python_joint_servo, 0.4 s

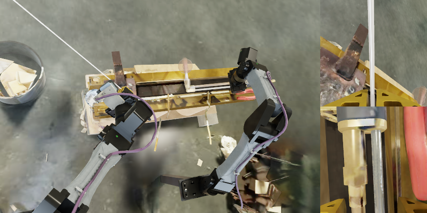R joints -22 133 100 -49 23 66, 412 -539 18, -2 -41 -91, -100 1 2, 38. L joints -47 100 64 -2 -30 -73, 381 14 158, 83 -15 -53, 29 -69 66, 2. Camera 170 189 973, 17 -34 -93, -15 -94 32
right.servo_j([-0.392, 2.316, 1.753, -0.856, 0.398, 1.150])
right.gripper.move(0.038)
left.servo_j([-0.819, 1.739, 1.109, -0.031, -0.528, -1.267])
left.gripper.move(0.002)

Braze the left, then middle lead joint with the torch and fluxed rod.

right.servo_j([-0.382, 2.317, 1.727, -0.828, 0.398, 1.149])
right.gripper.move(0.039)
left.gripper.move(0.000)
